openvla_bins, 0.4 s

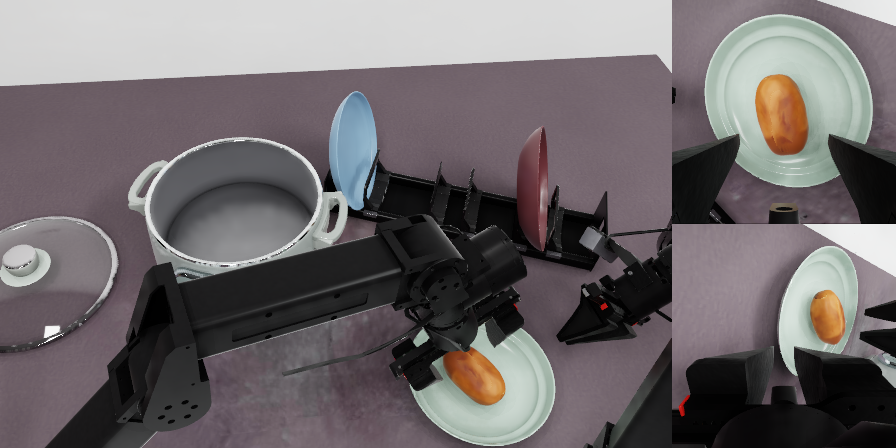R 311 150 778, -66 60 44, -71 -31 -63, 19. L 164 169 737, 33 56 76, -85 53 -2, 77. Camera 753, 1 -65 -76

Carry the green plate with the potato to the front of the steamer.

128 128 128 128 128 128 47 54 110 104 167 132 159 187
